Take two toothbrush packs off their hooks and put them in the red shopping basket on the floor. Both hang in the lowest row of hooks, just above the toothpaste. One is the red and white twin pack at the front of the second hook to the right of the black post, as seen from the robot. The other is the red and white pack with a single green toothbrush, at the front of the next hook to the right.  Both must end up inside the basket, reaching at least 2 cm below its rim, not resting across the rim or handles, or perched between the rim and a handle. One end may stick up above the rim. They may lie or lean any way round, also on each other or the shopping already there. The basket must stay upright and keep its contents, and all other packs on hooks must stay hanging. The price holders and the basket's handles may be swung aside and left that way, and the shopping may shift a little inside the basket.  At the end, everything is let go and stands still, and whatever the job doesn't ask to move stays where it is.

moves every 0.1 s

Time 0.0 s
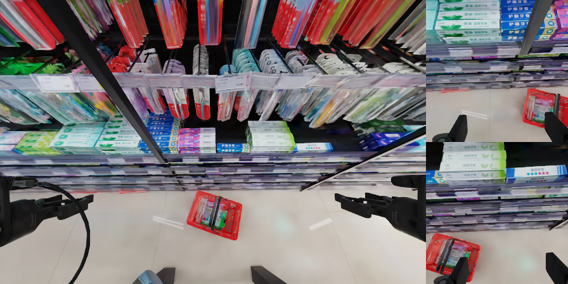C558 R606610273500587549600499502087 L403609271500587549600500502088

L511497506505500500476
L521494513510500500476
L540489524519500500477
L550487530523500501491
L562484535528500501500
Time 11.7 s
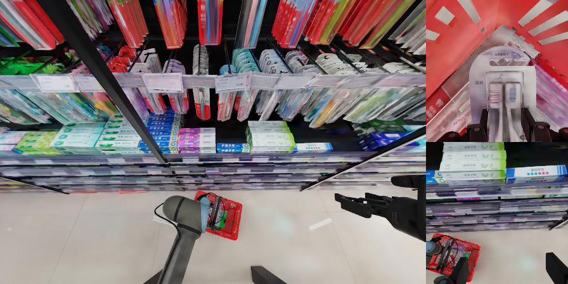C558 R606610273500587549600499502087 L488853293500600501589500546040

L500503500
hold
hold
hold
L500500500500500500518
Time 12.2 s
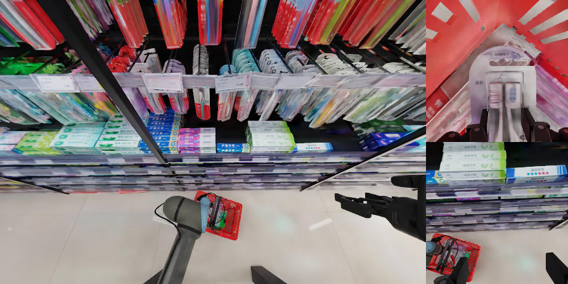C558 R606610273500587549600499502087 L488853293500600500589500546040

L500499500500500500518
L500488501500500500518
L500476501500500500515
L500456503500501500500
L498446504500503500500
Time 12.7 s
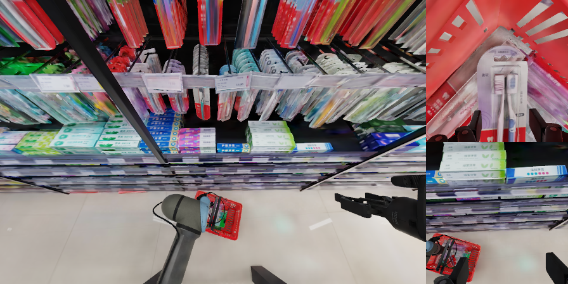C558 R606610273500587549600499502087 L488844293500600500589500545058

L495432506500508500500
L492426507501511500500
L491420507501513500500
L491420507501512500500
L493420506502511500488
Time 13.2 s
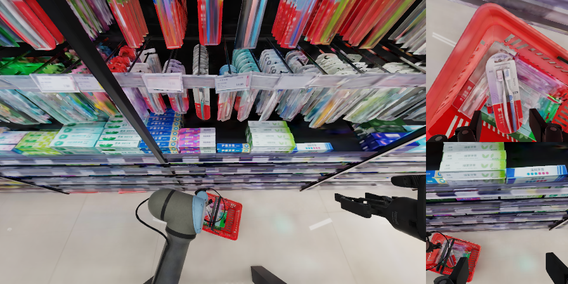C558 R606610273500587549600499502087 L485810295500600500595500530058

L494420506504510500488
L498420505507508501488
L500419504509507501500
L503419503511506501500
L503419503511506501500
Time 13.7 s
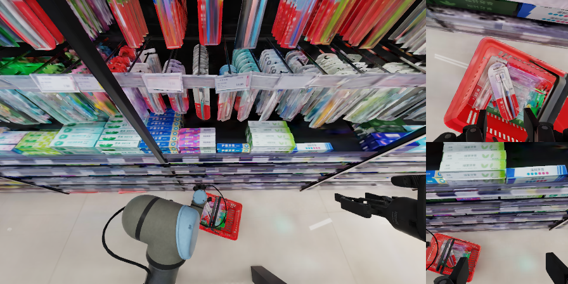C558 R606610273500587549600499502087 L484774296499599512598499518046

L504420503511506502500
L504419502511505502500
L504419501511505501500
L504419502511505501500
L504420502511506501500
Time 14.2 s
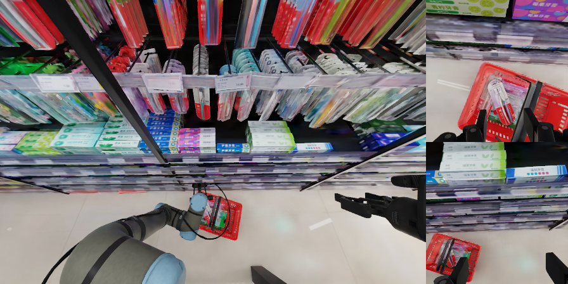C558 R606610273500587549600499502087 L486738297499596528600498509046

L504420502511506501500
L503420502512505501500
L503420503513504501500
L503419504515503501500
L503419505516503501500
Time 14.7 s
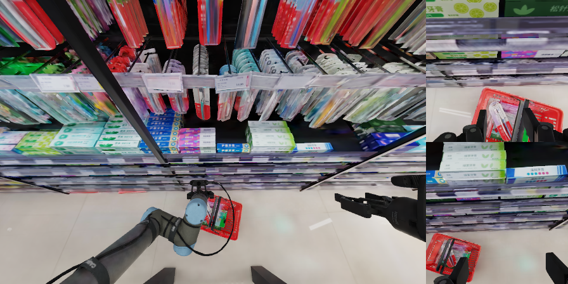C558 R606610273500587549600499502087 L487702298500588547600499502046

L503419506517503501500
L502419507518502501500
L502420508519501500500
L502419508520501500500
L502419509521501500500
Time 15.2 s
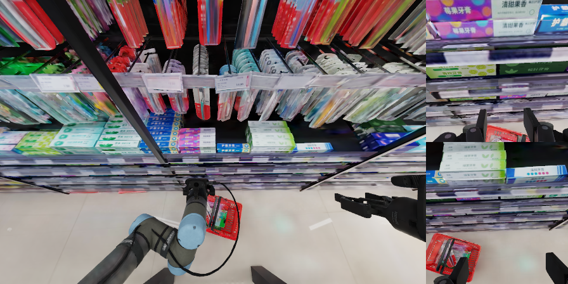C558 R606610273500587549600499502087 L488666301501571570600500499046

L501417510522501500500
L501418511523500500500
L501418511523500500500
L502418510523500500500
L501417510523500499500
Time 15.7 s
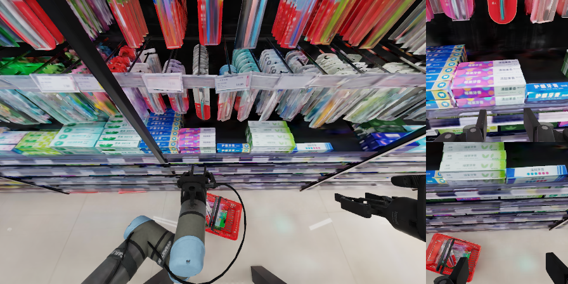C558 R606610273500587549600499502087 L489633306501545589600500499046

L501418510523500499500
L501418510523500499500
L502423520523500500500
L503430530523500500500
L503450542519500500500
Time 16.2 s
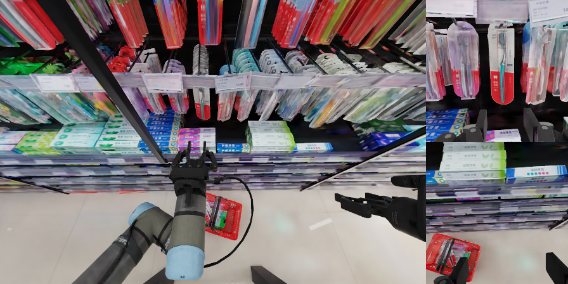C558 R606610273500587549600499502087 L489598313501511599600500499046

L504466544515500500500
L503484537509500500500
L502489526507500500500
L500495512503500500500
L500497506
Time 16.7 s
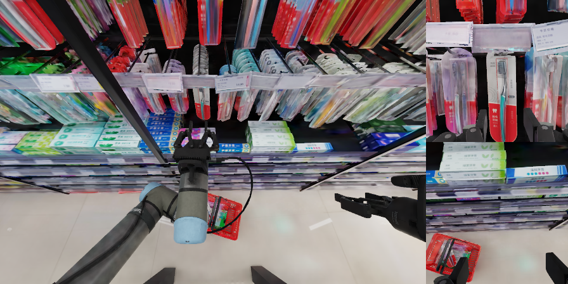C558 R606610273500587549600499502087 L490588327501495600600500499046

hold
hold
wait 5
L500499510499502500500
L500497521499504500500
L500494537498508500500
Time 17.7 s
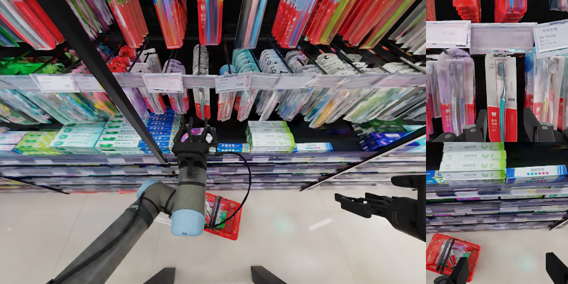C558 R606610273500587549600499502087 L490587332505496600600500495046

L500492546498511500500
L500493550498511500500
L502496548499509500500
L504499538500505500500
L504500531
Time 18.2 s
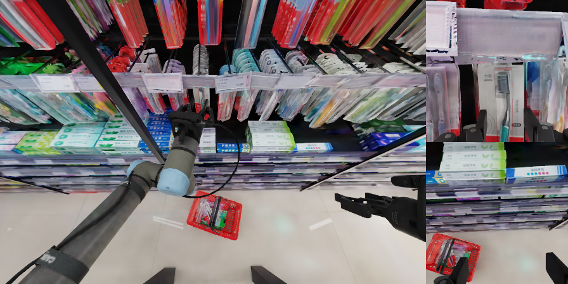C558 R606610273500587549600499502087 L491585352518497598598500482046

L504500521
L503500517
L502501508500501500460
L501501504500501500460
L500501501500500500460
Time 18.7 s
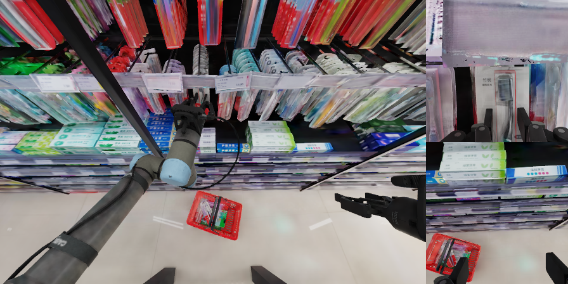C558 R606610273500587549600499502087 L492585357518497598598500482032

L500501500500500500468
L500501500500500500478
L501501500500500500479
L501501500500500500479
hold
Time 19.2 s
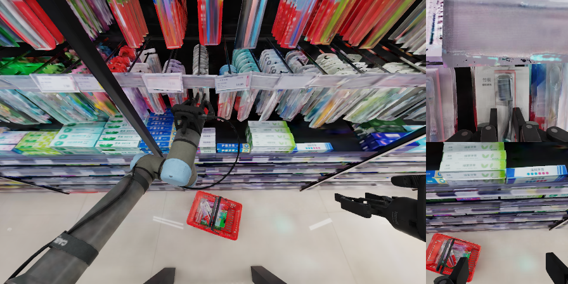C558 R606610273500587549600499502087 L492585358518497598598500482021

hold
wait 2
L500499495497499500490
L500497490494498501490
L500495485492496501490
L500494483493496501490
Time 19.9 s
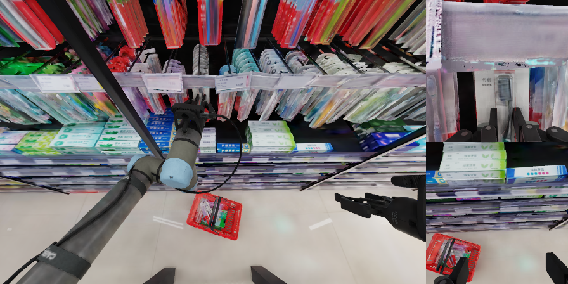C558 R606610273500587549600499502087 L492584355516503599599500484022

L500492482493496501490
L500492481493496501490
L500492481493496501490
L501492480493496501490
L500493479493497501490
